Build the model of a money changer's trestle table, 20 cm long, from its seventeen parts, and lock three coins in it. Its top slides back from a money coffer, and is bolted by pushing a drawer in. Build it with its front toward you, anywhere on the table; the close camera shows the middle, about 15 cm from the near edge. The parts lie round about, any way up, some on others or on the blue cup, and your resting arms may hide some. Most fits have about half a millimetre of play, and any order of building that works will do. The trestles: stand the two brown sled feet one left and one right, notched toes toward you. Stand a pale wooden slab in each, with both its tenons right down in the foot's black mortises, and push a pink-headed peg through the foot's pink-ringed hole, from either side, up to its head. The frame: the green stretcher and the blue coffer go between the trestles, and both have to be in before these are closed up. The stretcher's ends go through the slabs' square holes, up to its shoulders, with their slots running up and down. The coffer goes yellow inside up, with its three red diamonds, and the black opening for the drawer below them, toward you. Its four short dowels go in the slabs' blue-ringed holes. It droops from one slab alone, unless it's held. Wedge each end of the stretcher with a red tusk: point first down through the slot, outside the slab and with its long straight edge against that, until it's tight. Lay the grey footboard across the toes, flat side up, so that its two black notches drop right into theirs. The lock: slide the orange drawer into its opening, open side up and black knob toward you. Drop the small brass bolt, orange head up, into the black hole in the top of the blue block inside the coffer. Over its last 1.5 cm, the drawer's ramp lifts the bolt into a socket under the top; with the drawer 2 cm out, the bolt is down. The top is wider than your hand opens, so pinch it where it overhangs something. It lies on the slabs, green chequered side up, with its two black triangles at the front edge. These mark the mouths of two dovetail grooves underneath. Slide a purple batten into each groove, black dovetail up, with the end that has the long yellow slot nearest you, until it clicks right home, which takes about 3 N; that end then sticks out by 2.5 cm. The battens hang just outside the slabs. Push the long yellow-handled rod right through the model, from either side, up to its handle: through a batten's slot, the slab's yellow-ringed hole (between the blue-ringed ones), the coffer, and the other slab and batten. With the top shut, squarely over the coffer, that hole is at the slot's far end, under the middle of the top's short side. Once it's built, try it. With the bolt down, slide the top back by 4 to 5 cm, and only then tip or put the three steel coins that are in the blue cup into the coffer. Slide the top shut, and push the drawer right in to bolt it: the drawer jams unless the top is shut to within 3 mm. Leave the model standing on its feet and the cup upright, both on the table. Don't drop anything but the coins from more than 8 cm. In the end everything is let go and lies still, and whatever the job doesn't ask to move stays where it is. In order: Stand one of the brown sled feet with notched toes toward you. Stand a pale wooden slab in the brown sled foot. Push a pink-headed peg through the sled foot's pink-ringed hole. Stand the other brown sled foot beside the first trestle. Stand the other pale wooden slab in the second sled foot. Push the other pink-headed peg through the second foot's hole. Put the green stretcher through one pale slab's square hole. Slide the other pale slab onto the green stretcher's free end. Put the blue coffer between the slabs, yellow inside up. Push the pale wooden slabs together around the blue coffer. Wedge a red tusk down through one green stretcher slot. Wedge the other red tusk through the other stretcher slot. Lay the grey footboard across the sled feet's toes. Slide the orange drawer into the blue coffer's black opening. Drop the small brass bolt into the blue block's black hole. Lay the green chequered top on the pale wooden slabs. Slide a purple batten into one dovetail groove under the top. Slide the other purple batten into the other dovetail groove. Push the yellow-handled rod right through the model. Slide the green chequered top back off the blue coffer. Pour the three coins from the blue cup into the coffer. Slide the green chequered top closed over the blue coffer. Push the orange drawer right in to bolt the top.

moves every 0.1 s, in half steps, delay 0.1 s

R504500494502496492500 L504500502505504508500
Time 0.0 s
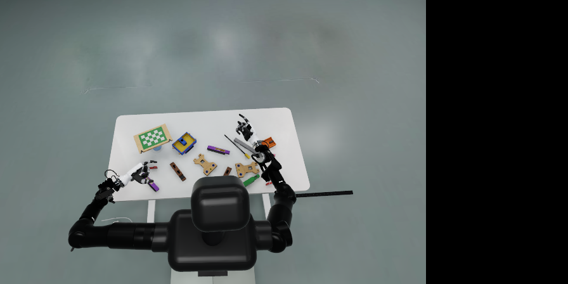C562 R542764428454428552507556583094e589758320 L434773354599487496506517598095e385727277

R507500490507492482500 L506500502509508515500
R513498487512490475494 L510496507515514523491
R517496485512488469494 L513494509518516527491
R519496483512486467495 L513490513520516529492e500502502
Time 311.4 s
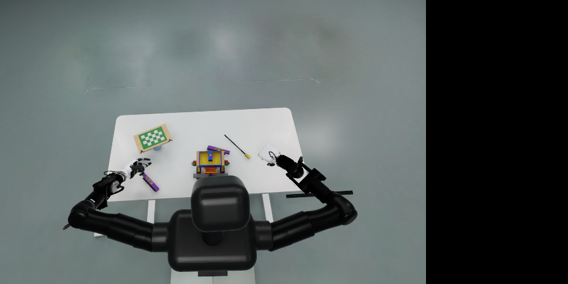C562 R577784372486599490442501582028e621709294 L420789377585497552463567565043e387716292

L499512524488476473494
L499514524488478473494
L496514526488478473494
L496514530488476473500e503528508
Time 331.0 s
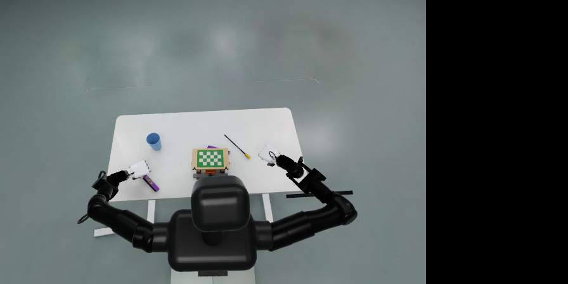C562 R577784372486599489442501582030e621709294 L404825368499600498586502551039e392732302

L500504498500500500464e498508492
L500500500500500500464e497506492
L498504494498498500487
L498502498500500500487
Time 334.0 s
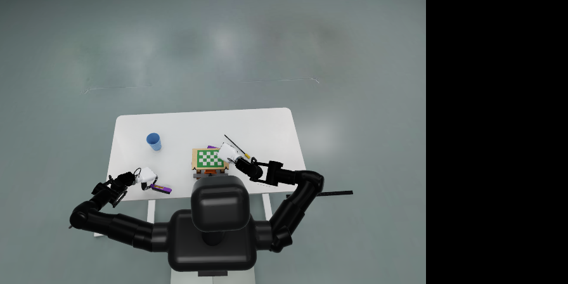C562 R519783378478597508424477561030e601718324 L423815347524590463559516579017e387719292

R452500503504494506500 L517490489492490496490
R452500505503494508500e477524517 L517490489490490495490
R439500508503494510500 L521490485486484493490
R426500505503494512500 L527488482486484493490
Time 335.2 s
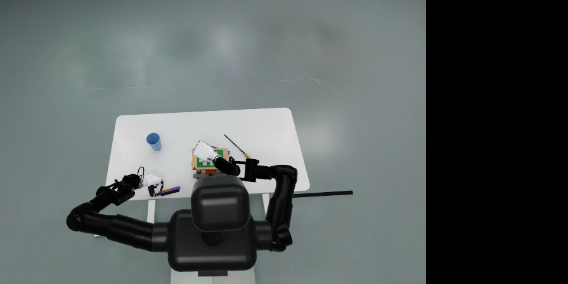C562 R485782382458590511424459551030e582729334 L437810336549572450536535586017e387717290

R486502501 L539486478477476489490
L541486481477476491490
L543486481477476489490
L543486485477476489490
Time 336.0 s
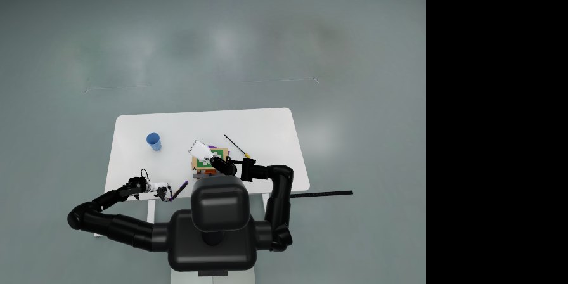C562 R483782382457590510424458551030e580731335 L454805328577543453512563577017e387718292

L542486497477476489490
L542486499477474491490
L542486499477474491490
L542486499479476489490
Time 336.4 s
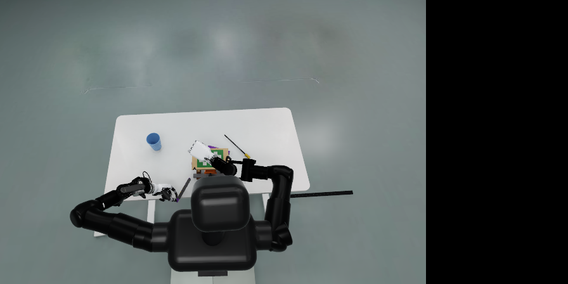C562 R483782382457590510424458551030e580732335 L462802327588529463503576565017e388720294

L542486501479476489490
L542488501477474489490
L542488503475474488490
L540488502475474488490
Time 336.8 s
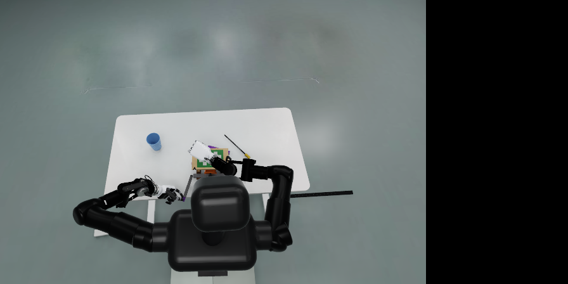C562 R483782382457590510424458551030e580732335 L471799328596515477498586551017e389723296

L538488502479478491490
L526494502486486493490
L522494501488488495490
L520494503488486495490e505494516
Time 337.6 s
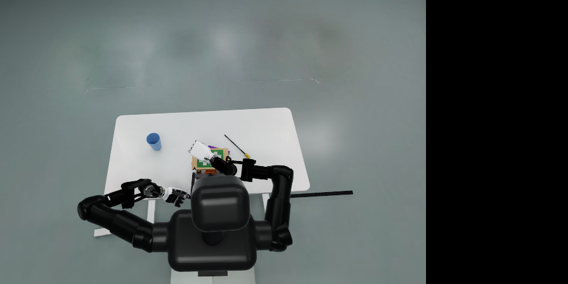C562 R483782382457590510424458551030e580732335 L480796328600504495498595532017e390724300

L510496503494494498490
L512496503494492498490
L514496503494492498490e505492512
L510496503496494498490e505490514
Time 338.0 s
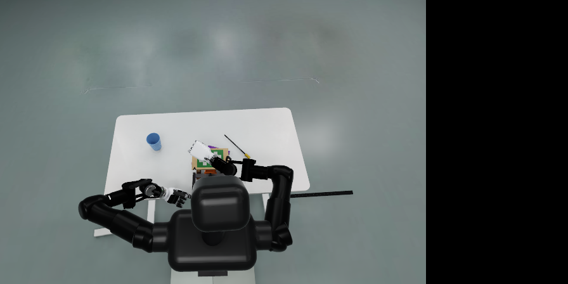C562 R483782382457590510424458551030e580732335 L481797328600502500498596527017e391724301

L505492508
L502496504
hold
hold
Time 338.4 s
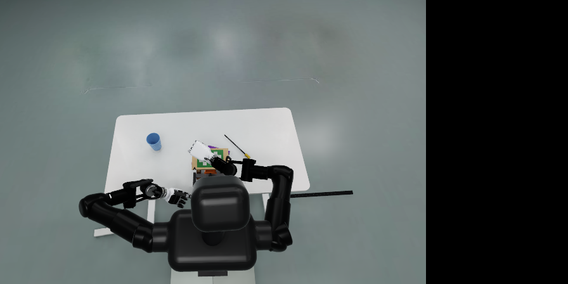C562 R483782382457590510424458551030e580732335 L482796329600502501498596527017e391723302

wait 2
R500504500
R500508500
R500514498
R500516498
R500512498
R500512498
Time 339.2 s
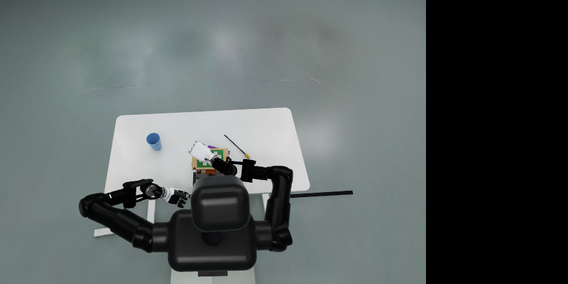C562 R484785382457590510424458551030e580733334 L482796329600502501498596527017e391723302

R500514498
R500512498
R500510496
R502514496
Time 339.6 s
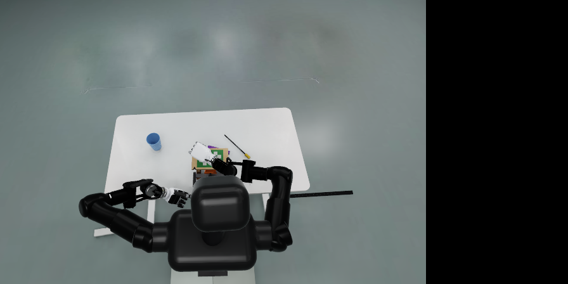C562 R483786382457589511425457550030e580734334 L482796329600502501498596527017e391723302

R502514496
R502514494
R504514494
R504514494
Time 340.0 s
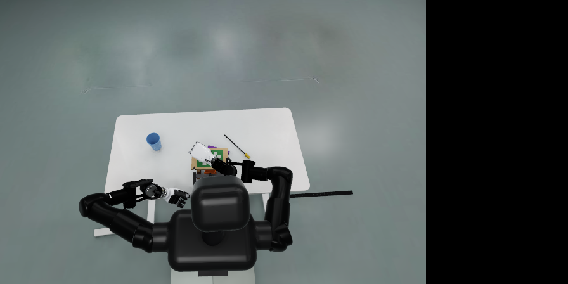C562 R483786383456589511425457550030e580734334 L482796329600502501498596527017e391723302

R504514494
R504514494
R504514494
R504514494
R504514494
R504514494
R504514494
R504514494
R504514494
R504514494 L498500506498500498490
R504514494 L497500510496502498490
R504514494 L497500510
R504514494 L499496512498500498490
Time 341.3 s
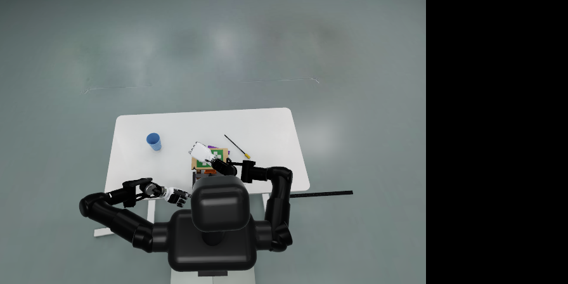C562 R483786383456589511425457550030e580734334 L481796330600501500499597526017e392723303

R504514494 L499496512496500496490
R504514494 L499498512e507490516
R504514494 L502498506e507490514
R504514494 L503492508
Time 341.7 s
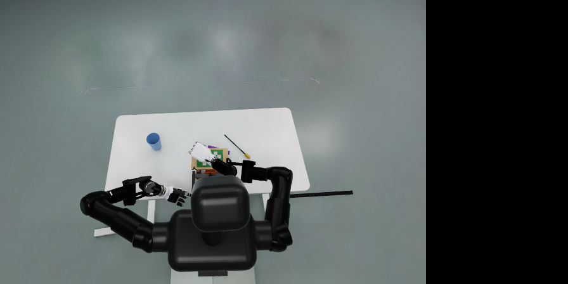C562 R483786383456589511425457550030e580734334 L481796332600500501500597523017e392723304

R504514494 L502496504
R504514494
R504514494
R504514494
R504514494
R504514494
R504514494
R504514494
R504514494
R504514494
R504514494
R504514494 L500500498
R504514494 L500500496498502500490
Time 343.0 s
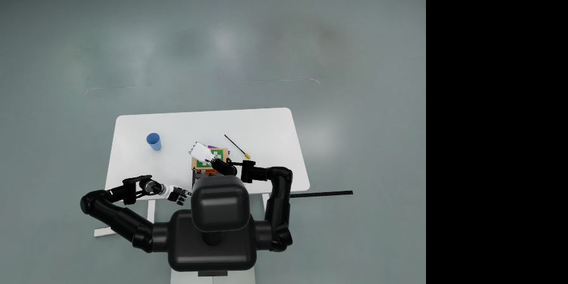C562 R483786383456589511425457550030e580734334 L481795332600499500500597524017e392722305

R504514494
R504514494
R504514494
R504514494
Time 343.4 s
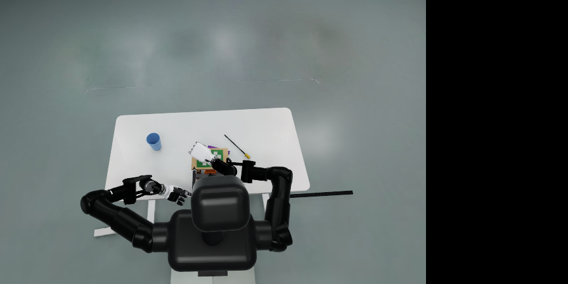C562 R483786383456589511425457550030e580734334 L481795332600499500501597523017e393722305

R504514494
R504514494
R504514494
R504514494
R504514494
R504514494
R504514494
R504514494
R504514494
R504514494 L502500502
R504514494 L502500504
R504514494 L502500506
R504514494 L502500506
R504514494 L500500506
R504514494 L500500506
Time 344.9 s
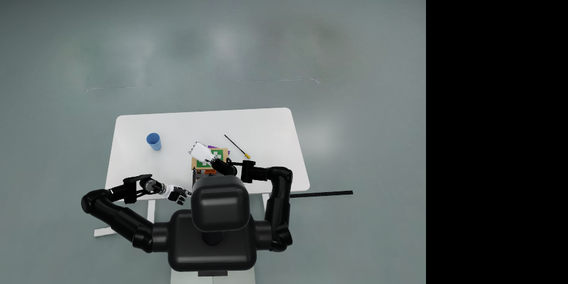C562 R483786383456589511425457550030e580734334 L481795333600499500501597523017e393722306

R504514494 L500498506e505486510
R504514494 L500498504e505484512
R504514494 L499494510
R504514494 L501494510
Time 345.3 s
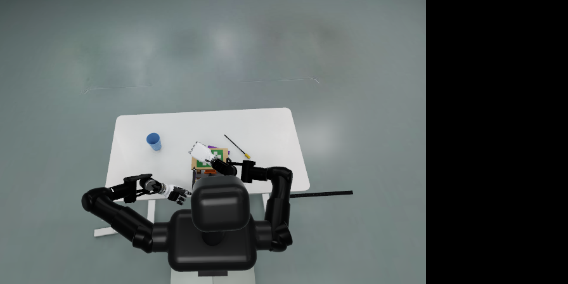C562 R483786383456589511425457550030e580734334 L481795334600499500501597523017e394721307

R504514494 L502498506
R504514494 L504500506
R504514494 L502500506
R504514494 L502500506
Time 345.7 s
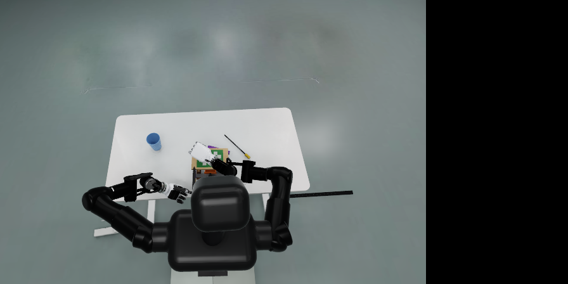C562 R483786383456589511425457550030e580734334 L481795334600499500501597523017e394720308

R504514494 L502500506e507490510
R504514494 L500500504e507488510
R504514494 L500498506
R504514494 L500496508
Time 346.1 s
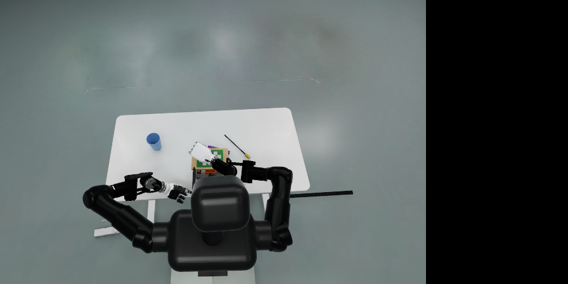C562 R483786383456589511425457550031e580734334 L481796335600500499500597523017e395720309

R504514494 L502496508
R504514494 L501496510
R504514494 L502496508
R504514494 L502496508
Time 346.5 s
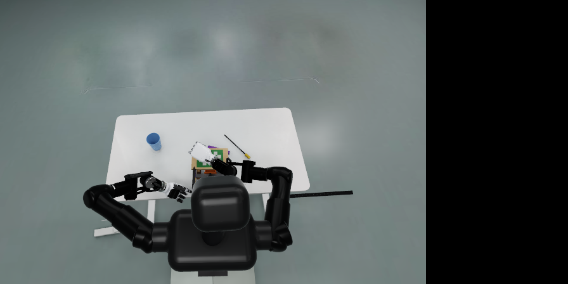C562 R483786383456589511425457550031e580734334 L481796336600500499500597522017e396719310

R504514494 L503496508
R504514494 L503496508e507490508
R504514494 L502496506e505490508
R504514494 L502496506
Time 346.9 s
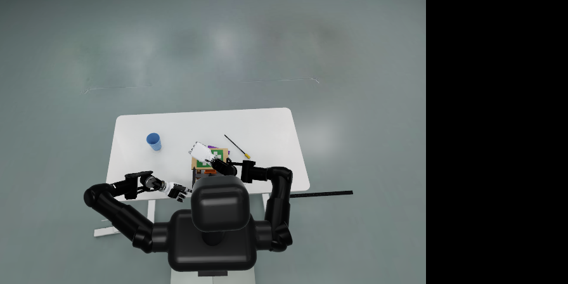C562 R483786383456589511425457550031e580734334 L481796336600500500500597522017e396719310

R504514494 L502498504
R504514494 L502498502
R504514494 L502496502
R504514494 L502496502
R504514494 L502498502
R504514494
R504514494 L502498502
R504514494
R504514494
R504514494
R504514494
R504514494 L502498506
R504514494 L501498510
R504514494 L499498510
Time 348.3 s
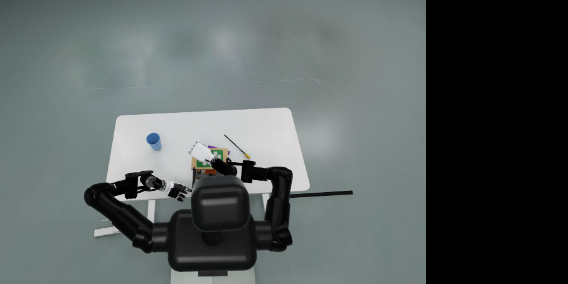C562 R483786383456589511425457550031e580734334 L481795337600500500501597523017e397718311

R504514494 L499498510
R504514494 L501498514
R504514494 L501498512
R504514494 L500498506
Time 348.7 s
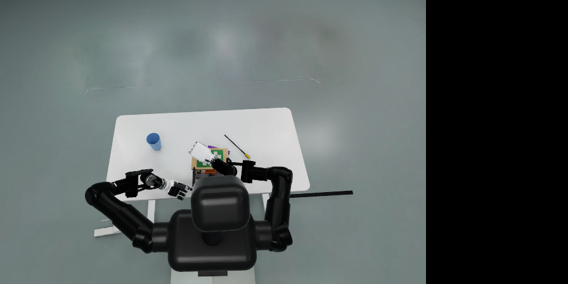C562 R483786383456589511425457550031e580734334 L481795339600500500501597523017e397719312

R504514494
R504514494
R504514494
R504514494
R504514494
R504514494
R504514494
R504514494
R504514494
R504514494
R504514494
R504514494
R504514494 L501500510
R504514494 L501500520
R504514494 L501500524
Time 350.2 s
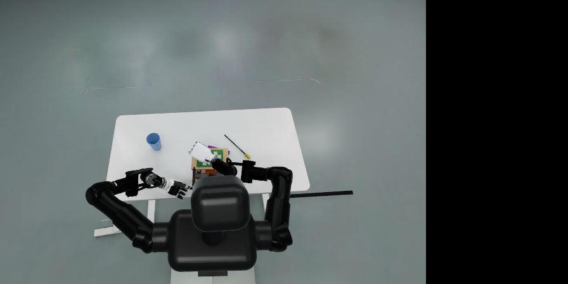C562 R483786383456589512425456550031e580734334 L481795341600499500501597523017e398719313

R504514494 L501500518
R504514494 L501500514
R504514494 L501500510
R504514494 L501500510e511488513
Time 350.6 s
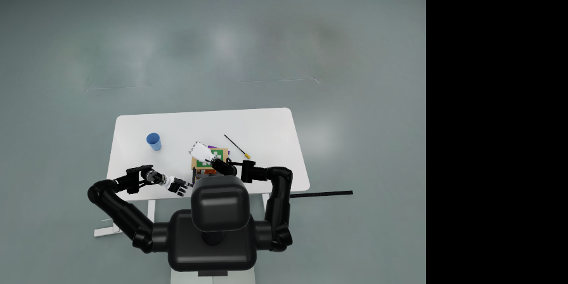C562 R483786383456589512425456550031e580734334 L481795344600500500501597523017e399719314

R504514494 L501500510e513486515
R504514494 L501500514
R502514494 L501500514
R502514492 L502500508
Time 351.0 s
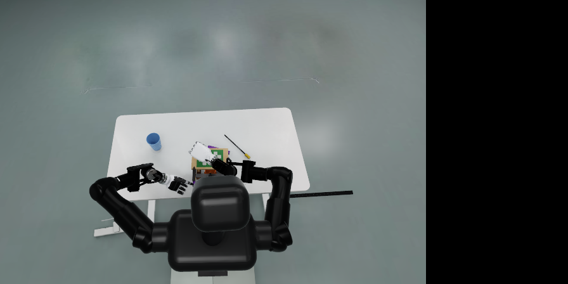C562 R483786383456589512425456550031e580734334 L481795347600499500501597523017e401718316

R504514492
R504514494
R504514494
R504514492
R504514492
R504514494
R504514494
R502514494
R502514494
R504514494
R504514492
R504514492
R504514494
R504514494 L499502510
R504514494 L499500520
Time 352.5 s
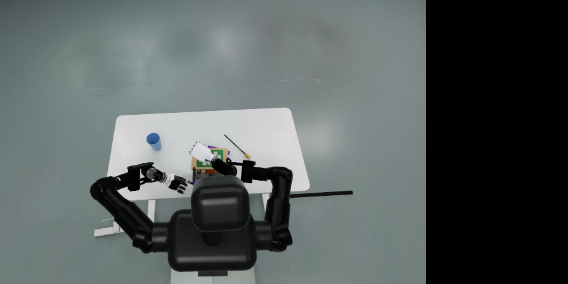C562 R483786383456589512425456550031e580734334 L481795348600499500501597523017e401718317

R502514494 L499500524
R502514492 L499500522
R504514492 L499500518
R504514492 L499500510e513488513
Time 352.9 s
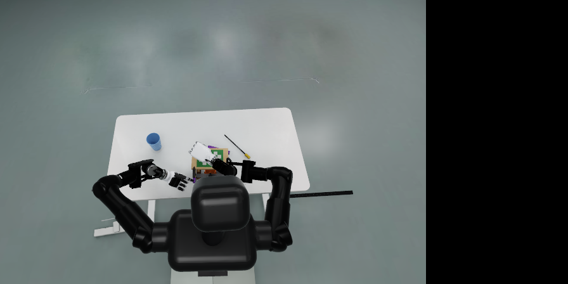C562 R483786383456589512425456550031e580734334 L481795352600499499501597523017e403718319

R502514492 L498500508e515484515
R504514494 L497500514
R504514494 L499500516
R502514492 L499500514
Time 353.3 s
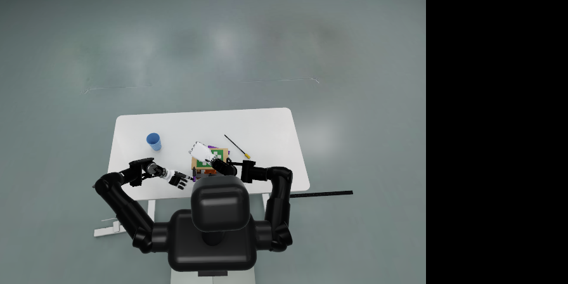C562 R483786383456589512425456550031e580734334 L481795353600499499501597523017e405717321

R502514492 L497500510
R504514494 L498500506
R504514494 Le508492506
R502514492 Le508492506
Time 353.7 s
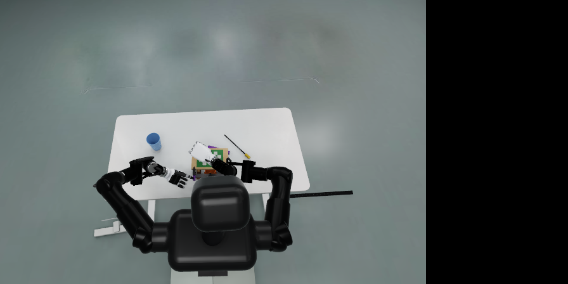C562 R483786383456589512425456550031e580734334 L481795354600499500501597523017e406717321

R502514492
R504514494
R504514494
R502514492
R502514492
R502514492
R504514492
R504514492
R502514492
R502514492
R502514492 L500500508
R502514492 L499500514
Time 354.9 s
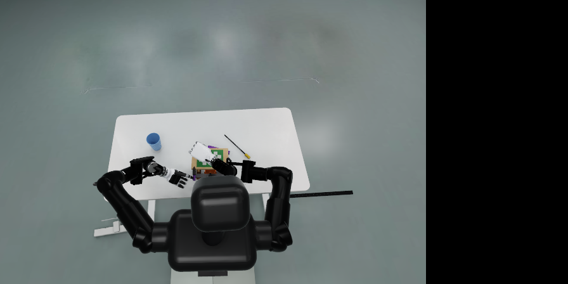C562 R483786383456589512425456550031e580734334 L481795355600499499501597523017e407716322

R502514492 L501502522
R502514492 L502502526502502500490
R502514492 L503500514
R502514492 L503500508e519492513
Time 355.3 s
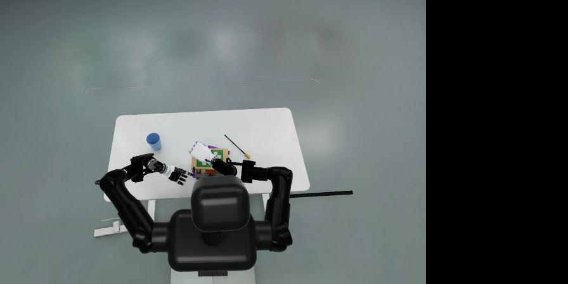C562 R483786383456589512425456550031e580734334 L480795359600500499500597524017e409716324

R502514492 L503500508e521490515
R502514492 L505498514
R502514492 L503500510
R502514492 L504500504
